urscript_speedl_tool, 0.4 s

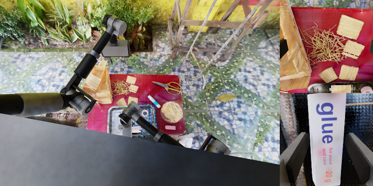R -69 851 134, 0 100 1, -4 -1 100, 36. L -135 687 520, 0 100 1, 100 0 1, 82. Base. Head 10 66. Camera 880, 0 91 41, 100 0 0

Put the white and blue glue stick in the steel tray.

speedl(in_tool([-0.019, 0.017, -0.110, 0.01, 0.02, 0.20]), a=5) # right
rq_move(146) # right
speedl(in_tool([0.000, 0.000, 0.000, 0.00, 0.00, 0.00]), a=5) # left
rq_move(0) # left
set_base([0.000, 0.000, 0.000])
set_head([0.00, 0.00])
